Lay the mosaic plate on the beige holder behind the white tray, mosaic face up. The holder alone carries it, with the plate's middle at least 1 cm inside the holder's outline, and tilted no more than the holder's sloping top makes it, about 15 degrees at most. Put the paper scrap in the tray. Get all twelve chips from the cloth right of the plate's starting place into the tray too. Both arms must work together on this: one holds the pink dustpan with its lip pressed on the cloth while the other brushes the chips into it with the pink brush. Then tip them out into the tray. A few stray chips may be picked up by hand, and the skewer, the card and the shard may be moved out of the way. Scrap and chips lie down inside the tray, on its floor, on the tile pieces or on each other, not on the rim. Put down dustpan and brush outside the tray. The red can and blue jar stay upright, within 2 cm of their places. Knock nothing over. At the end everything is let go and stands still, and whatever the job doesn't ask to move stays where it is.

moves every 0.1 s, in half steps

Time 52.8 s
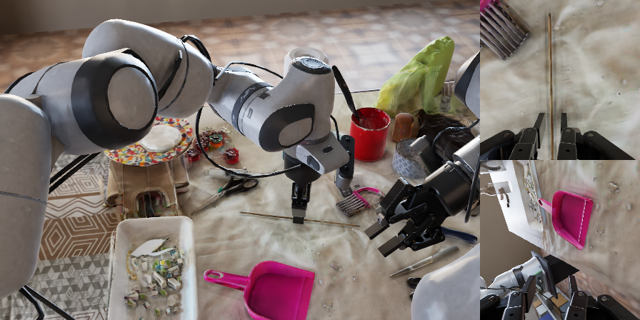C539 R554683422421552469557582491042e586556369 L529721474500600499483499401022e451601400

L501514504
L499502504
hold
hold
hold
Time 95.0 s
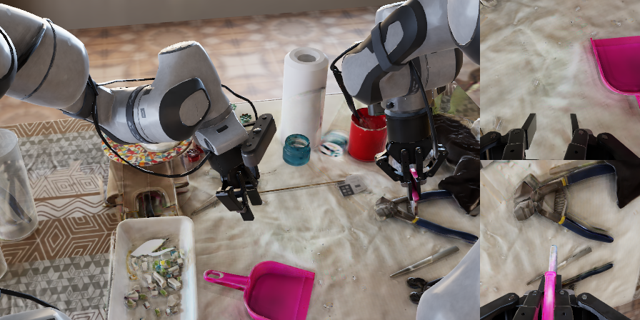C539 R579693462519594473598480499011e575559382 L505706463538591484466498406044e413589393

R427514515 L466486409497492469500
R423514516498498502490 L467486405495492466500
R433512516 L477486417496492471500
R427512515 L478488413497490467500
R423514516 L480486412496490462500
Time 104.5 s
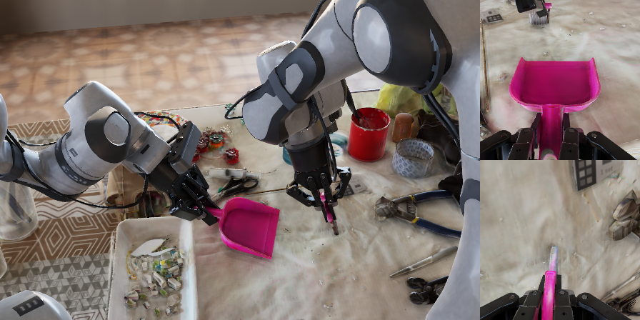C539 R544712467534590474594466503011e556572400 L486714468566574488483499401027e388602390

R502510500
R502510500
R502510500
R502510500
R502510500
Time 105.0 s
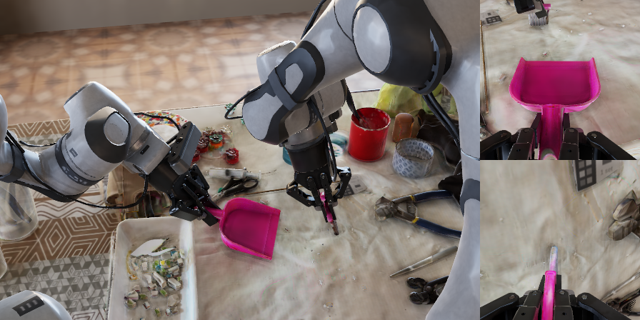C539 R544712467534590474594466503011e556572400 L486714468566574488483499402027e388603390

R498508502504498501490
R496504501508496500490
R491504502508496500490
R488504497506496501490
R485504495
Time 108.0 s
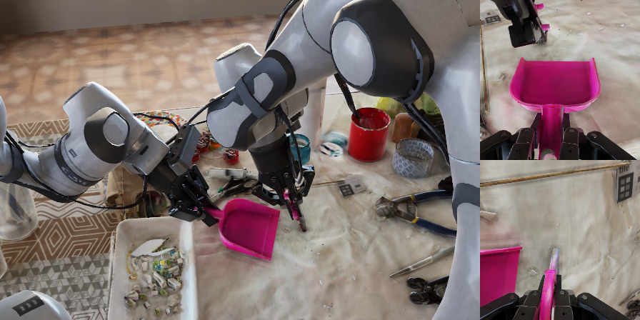C539 R527712469536591481593464504011e549575400 L486714468566574488482499402027e388603390

R464502478493506505490 L502502502
R464502478493506505490
R464502478493504505490
R464502478493504505490
R464502478492504507490
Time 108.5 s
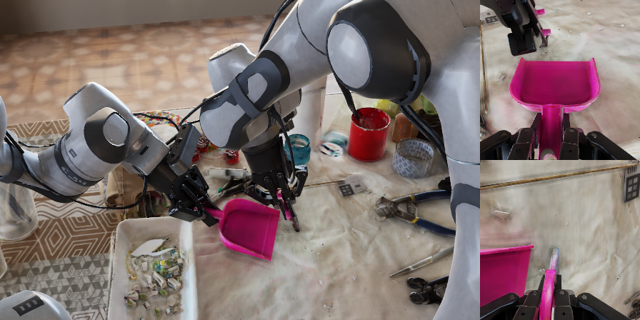C539 R524712469536591481593464504011e548576401 L486714467566574488482499402027e388603390

R464502478492504507490
R464502478492506507490 L502504502
R464502478492506507490 L500504502
R464502478492504507490 L500506502
R464502478492504509490 L500506502
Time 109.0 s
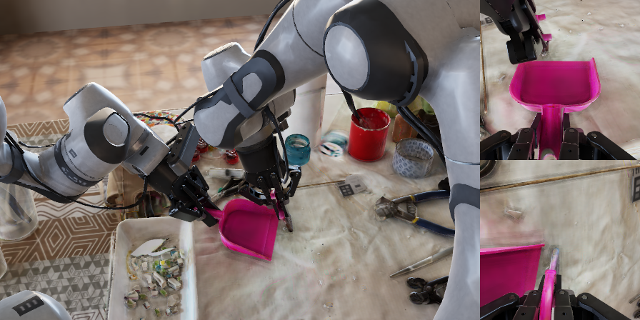C539 R520712469535592481594465504011e547576401 L486714467566574487482499402027e388603390

R466502478492504509490 L500508502
R466502478492504509490 L500508502
R466502478492504507490 L499508504
R466502478492504507490 L499508504
R466502478494504509490 L499508504
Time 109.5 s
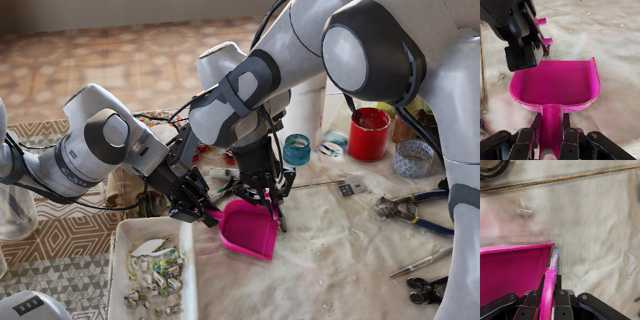C539 R517712469533592481594467504011e547577401 L486714467566574487482499402027e388603390

R466502478494504511490 L499508504
R468500479493504513490 L499508504
R467498481493504515490 L499506504
R465494482494502517490 L499506504
R463492482493502521490 L501504504
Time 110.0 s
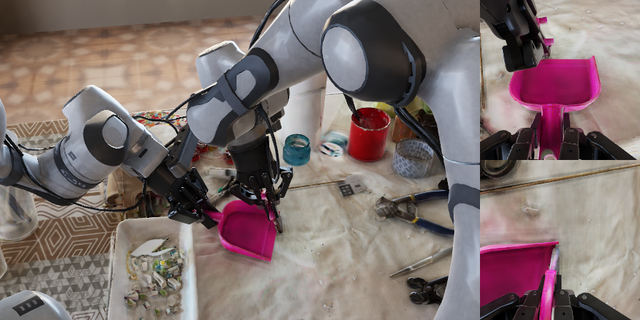C539 R515712468531593480595468503011e547577401 L486715467566574487482499402027e388604390

R459492481493500525490 L503502505
R457490481494500529490 L505500505
R453490480495498532490 L507498504
R451488479495498534490 L509496504
R452474477496498530490 L510496502
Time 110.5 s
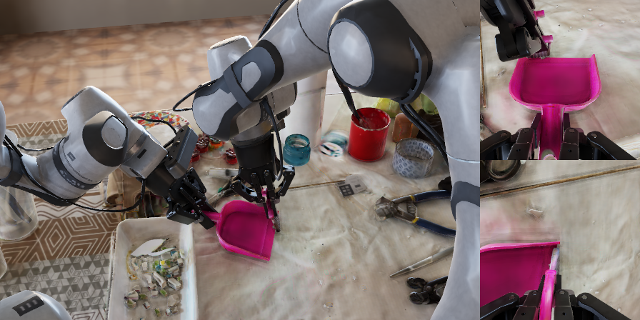C539 R515712469524594478597476503011e549576401 L485716468566574488483499401027e388604390

R454462476497498524490 L510496502
R456442474498498518490 L510496500
R459424473499498512490 L510496500
R492432472499496506490
R521446468496494499490 L489498502
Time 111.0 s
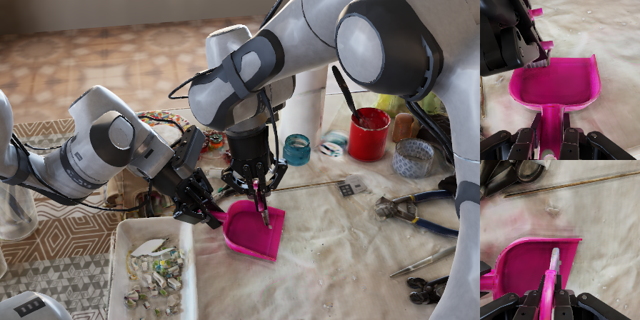C539 R509706469519596479598481503011e550574399 L488716468566574488481500402027e389604391

R556466457495488495490 L485498503
R582480450496482489490 L486498499
R602486446497476487490 L489498496
R608486446499474487490 L493498492
R606484447500474490490 L498498491
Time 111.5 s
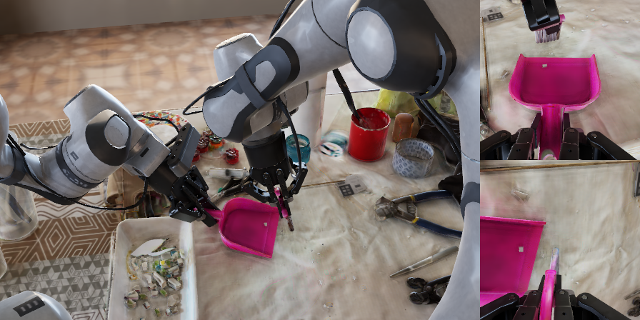C539 R523707464530593481595472513011e553571396 L486716469566574489483500401027e388604391

R577480455501480496490 L502498490
R569478458501482496490 L504498491
R561478462500482498490 L504498491
R559480466500482498490 L504498493
R550480468500484498490 L501498494
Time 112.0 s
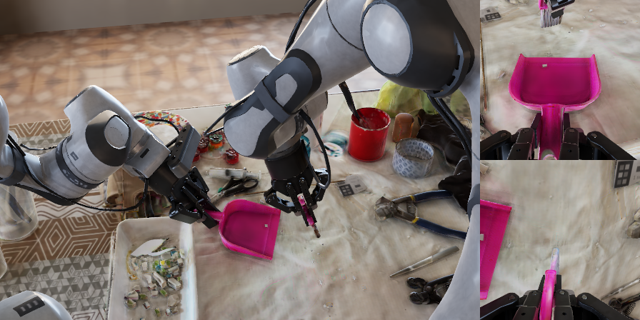C539 R534708460537592484592467521011e556568393 L486716468566574488483499402027e388604391

R545480471500486500490
R538480474500488500490
R536480475500490500490
R534480477500490502490
R525480479500492502490
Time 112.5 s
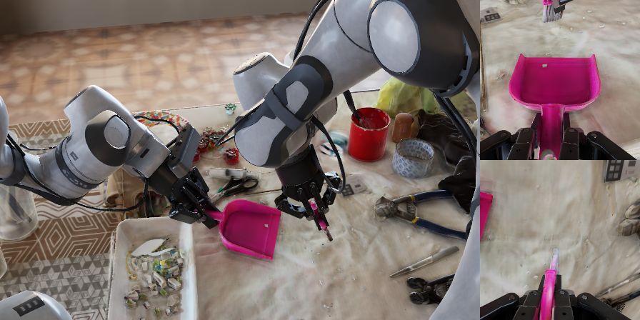C539 R539709458540591486590464525011e557566391 L486715468566574488483499402027e388604391

R518484481499492504490
R514490483499494504490
R512496484499494504490
R511494486499496504490
R511490486
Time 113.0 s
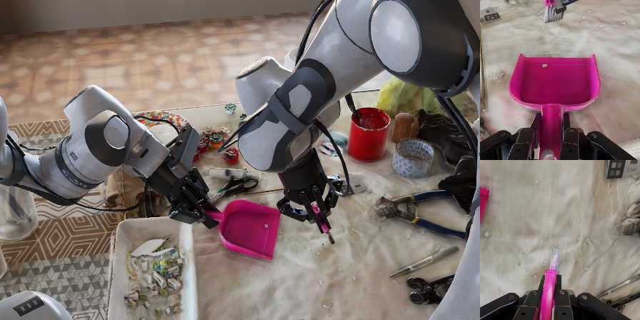C539 R539710458540591487590464526011e557566391 L486715468566574488483499402027e388604390

R511488488
R510488490
R510486490
R508486490
R508486490
R506486491
R506488493
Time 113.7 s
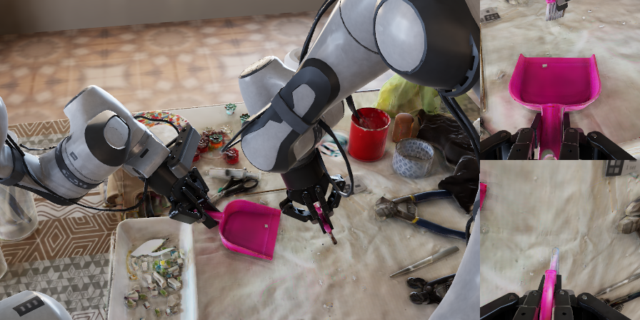C539 R541709457539591487590465527011e558565390 L486715468566574488483499402027e388604390

R503492495
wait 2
R496504501
R496504501
R496504501
R496504501
R496504501
R496504501
R496504501
R496504501
R498504502
R498504502
R498504502
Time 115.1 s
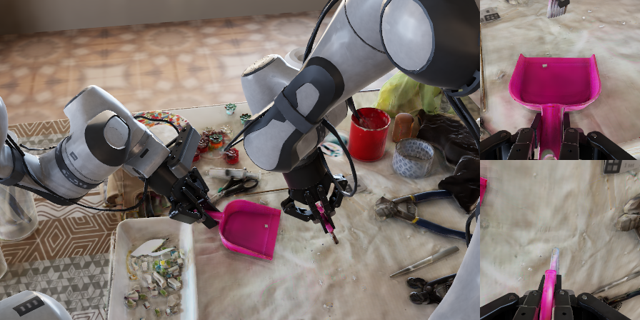C539 R541708456539591487590466527011e559564389 L486715468566574488483499402027e388604390

R497502503
R497502503
hold
hold
hold
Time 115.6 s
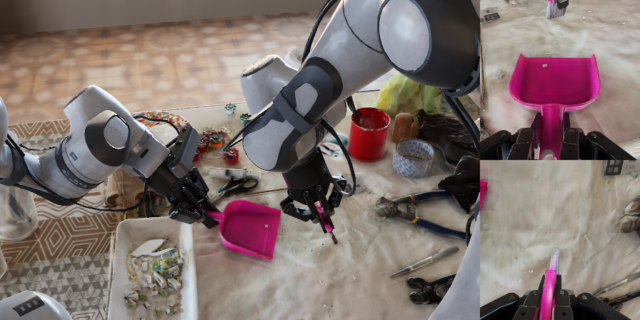C539 R541708456539591487590466527011e559565389 L486715468566574488483499402027e388604390

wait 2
R500480498 L500492500
R500460498 L500486500
R493462503500502500490 L500482500501500504490
R487466501500506498490 L498480500500500508490
R474476507500510498490 L494486499502500511490
R461484510502516498490 L493492496501500513490
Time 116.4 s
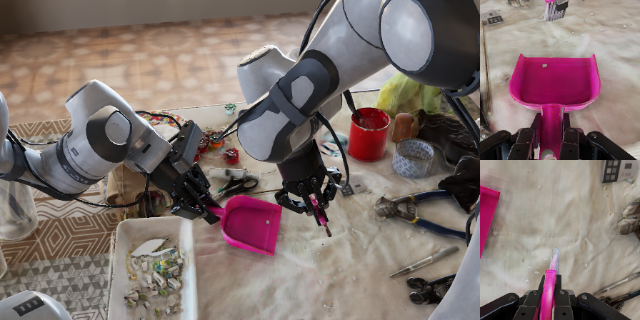C539 R537705459537592487591467524011e559565389 L487713468565575489483500401027e389602390

R443494518502522498490 L493500494502500511490
R429502526505528497490 L495506495500500508490
R446506521501522496490 L497508497501500506490
R449510520501520494490 L496508499501500506490
R453510520501518494490 L496508501
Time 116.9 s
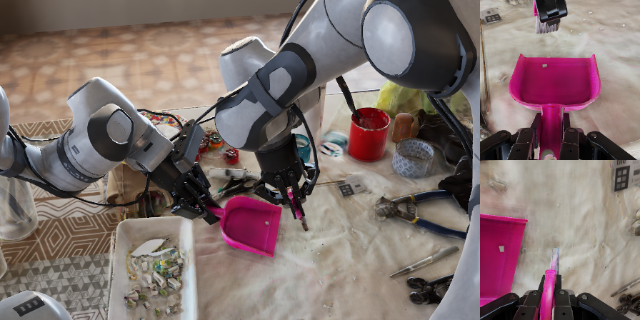C539 R526706463533593486594468511011e555568393 L487713467564576488483499401027e390600390

R466504513501514494490 L494508501
R471502510499512494490 L494508501
R476500507499512496490 L496506501
R483506504499510496490 L497502503
R492514500499506496490
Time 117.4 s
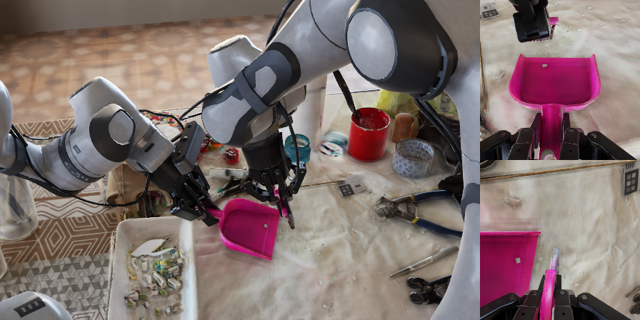C539 R521707466532594484595468504011e552571396 L486713467562578488483499402027e391599390

R498518498499504494490
R499520494499502494490
R499514496
R498510498
R498510500
